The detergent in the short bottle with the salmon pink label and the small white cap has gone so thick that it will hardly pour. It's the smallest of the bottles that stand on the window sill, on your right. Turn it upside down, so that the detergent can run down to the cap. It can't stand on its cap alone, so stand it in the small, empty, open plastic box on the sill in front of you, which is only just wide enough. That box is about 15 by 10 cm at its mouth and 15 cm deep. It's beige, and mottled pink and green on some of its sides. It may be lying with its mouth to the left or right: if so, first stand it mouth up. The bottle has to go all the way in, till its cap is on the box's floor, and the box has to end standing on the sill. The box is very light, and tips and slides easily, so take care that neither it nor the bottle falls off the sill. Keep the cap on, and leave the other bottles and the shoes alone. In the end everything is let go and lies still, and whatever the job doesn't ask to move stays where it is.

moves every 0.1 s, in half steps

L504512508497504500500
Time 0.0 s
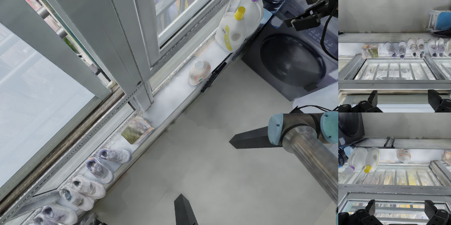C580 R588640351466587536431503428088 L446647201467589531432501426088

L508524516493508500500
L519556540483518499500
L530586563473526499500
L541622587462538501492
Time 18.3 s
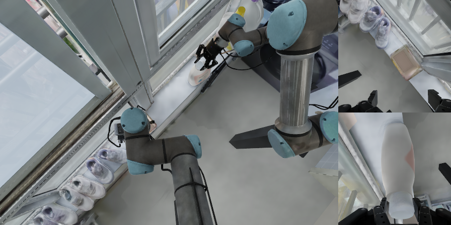C580 R539788369452579462554492416050 L471734274498600500486500599088

R498490516500560500490
R496490522502574501490
R495490526502586501490
R496492528502592501490
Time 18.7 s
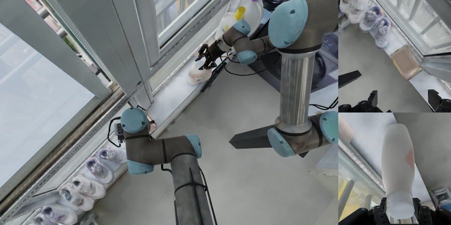C580 R538788371445580475532492406050 L471734274498600500486500599088

R499494527502594501490
R501494528500596503490
R504494528502596501490
R503494525500594503490
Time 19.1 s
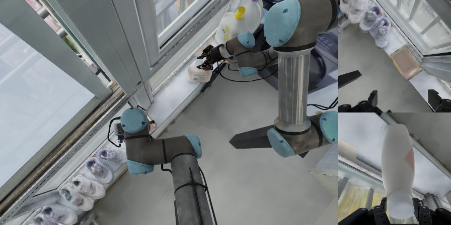C580 R538788374440580501488493401050 L471734274498600500486500599088

R504494524500592503490
R504496521500578503490
R505498516502566501490
R505500514502544501490
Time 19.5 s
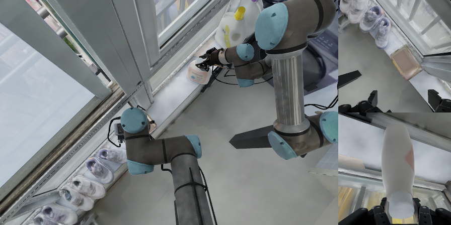C580 R539788376443580519458492409050 L471734274498600500486500599088

R503502510502528501490
R501500508502516501490
R501500506502508501490
R499498504
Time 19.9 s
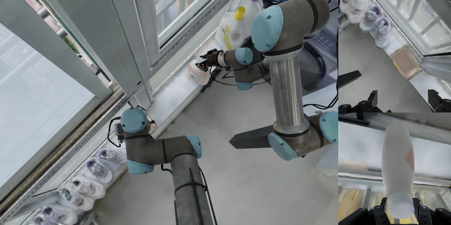C580 R539788377446580526448492415050 L471734274498600500486500599088

hold
hold
hold
hold
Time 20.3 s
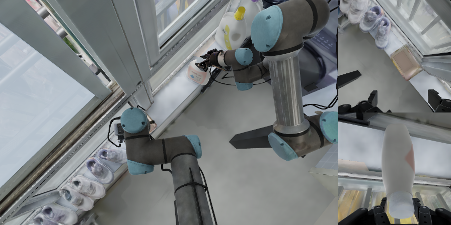C580 R539788377446580527447493415050 L471734274498600500486500599088

R500498503500500500539
R500498503500500500539
R499498502500500500539
R499500502500500500539
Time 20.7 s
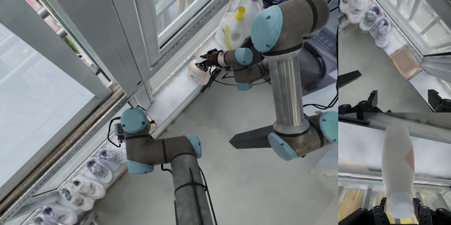C580 R539788377446580527447493415060 L471734274498600500486500599088

R500500500500500500537
R500500500500500500519
hold
hold
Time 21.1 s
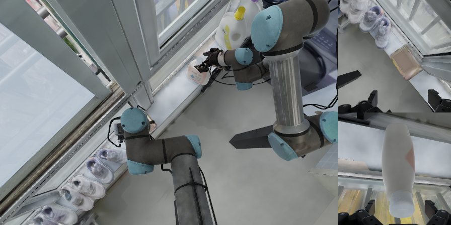C580 R539788378446579527447493415088 L471734274498600500486500599088

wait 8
R505494496
R512488494
R525484487504500505500
R537482481507500510500
R552494469513502520500
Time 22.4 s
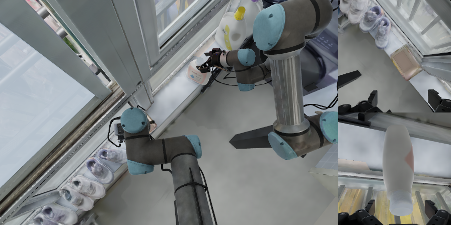C580 R541786376444578528448493415088 L471734274498600500486500599088

R565508459518502529500
R575528452525504540500
R581544444529504548500
R581562441534504557500
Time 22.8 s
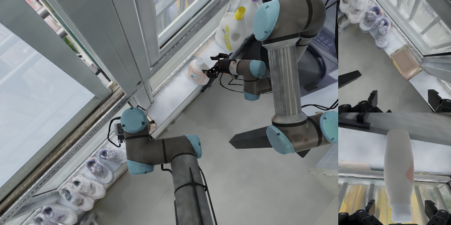C580 R550789372433566536447493415088 L471734274498600500486500599088

R580578438538504562500
R571596441541504565500
R562610442544506567500
R548622448541506565500
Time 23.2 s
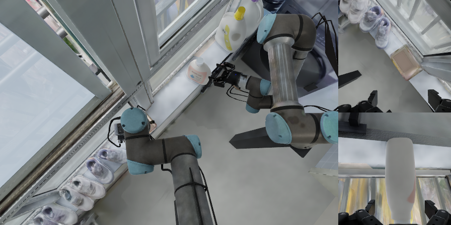C580 R559800367420538546447492415088 L471734274498600500486500599088

R533630454541504562500
R517626462534504554500
R504622472530502546500
R496600479522500534500
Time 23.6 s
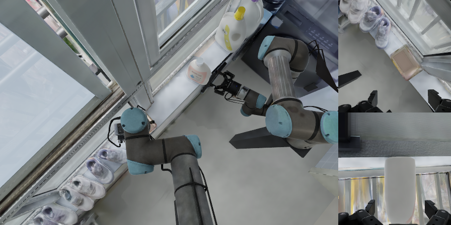C580 R562814363415511552447493416088 L471734274498600500486500599088

R495580486516500525500
R495552491509500517500
R496532495505500509500
R498518496504500505500
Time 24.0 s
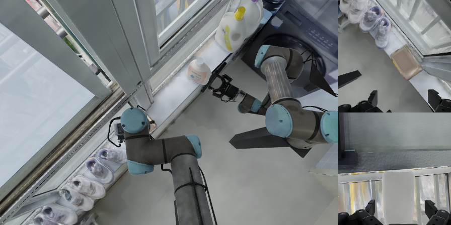C580 R561822362415501552448493415088 L471734274498600500486500599088

R500510497
R500506497
hold
hold
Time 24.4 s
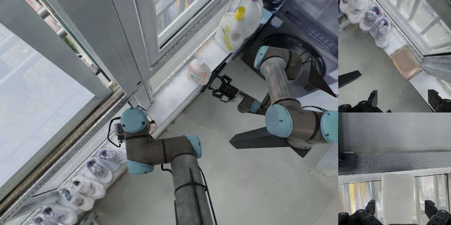C580 R561823361415500552448493415088 L471734274498600500486500599088

hold
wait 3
R495498504
R490498507
R476498514
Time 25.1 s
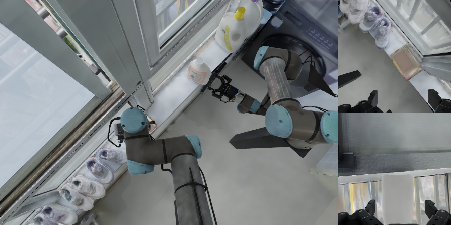C580 R560823361415500553448493415088 L471734274498600500486500599088

R463496522500502500500
R450496532
R439496539
R434498543
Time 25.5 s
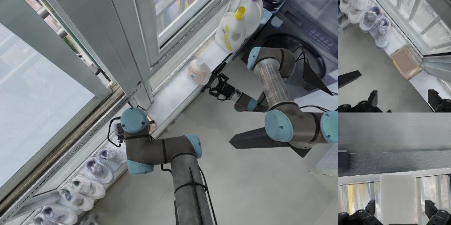C580 R556823364415500553447493416088 L471734274498600500486500599088

R431498543
R435498541
R439498539
R449496534
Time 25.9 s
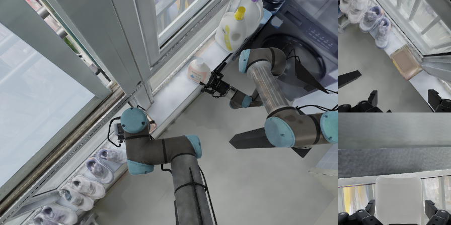C580 R548823369415500553447493416088 L471734274498600500486500599088

R455496529
R467496523
R475498516
R483498512
